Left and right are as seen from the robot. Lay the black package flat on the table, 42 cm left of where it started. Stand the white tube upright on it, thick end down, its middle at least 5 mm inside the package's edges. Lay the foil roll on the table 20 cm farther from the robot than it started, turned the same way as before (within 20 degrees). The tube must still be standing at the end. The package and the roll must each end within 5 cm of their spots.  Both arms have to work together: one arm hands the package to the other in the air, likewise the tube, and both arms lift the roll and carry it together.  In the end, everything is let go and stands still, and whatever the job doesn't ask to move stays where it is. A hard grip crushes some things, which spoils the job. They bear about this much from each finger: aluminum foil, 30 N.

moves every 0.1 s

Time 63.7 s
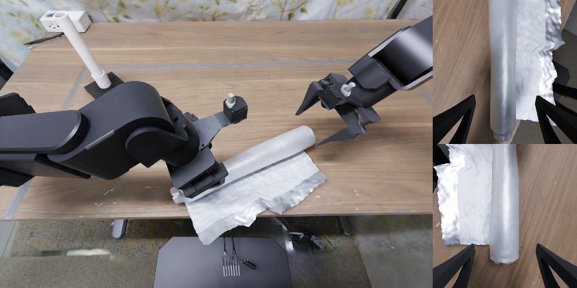C559 R546579308453588493457484589073e630526275 L497579288540591510542491410072e403551292

L498503501
L499502501
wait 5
R496509499 L503510501500500500495
R492518499500501500500 L507518502500500500495
R488525495499501500495 L510525503499500501494e508501506
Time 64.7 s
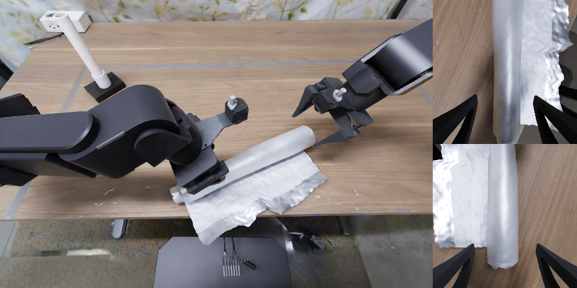C559 R545582309453588494458484589073e630527276 L498582289540591511542493410067e403551292

R488523494499500500495 L511525501499501500494e509499508
R490518495 L509521500
R491515496 L509514503
R492513496 L509513502
R495508497 L507508500e507499506
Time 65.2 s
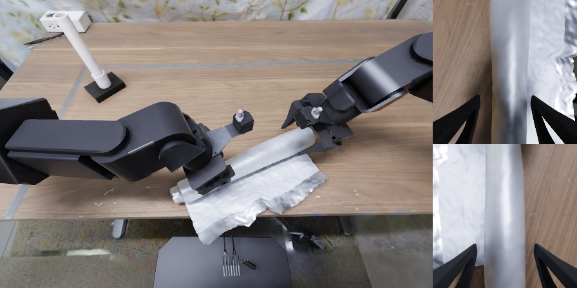C559 R541590308454588494459485590068e627533277 L501590291539591510542492410061e406551294

R495507498 L506508499e506497506
R496508499 L505507498
R494509497 L507506501
R495509498 L507508499
R497507499 L506506498
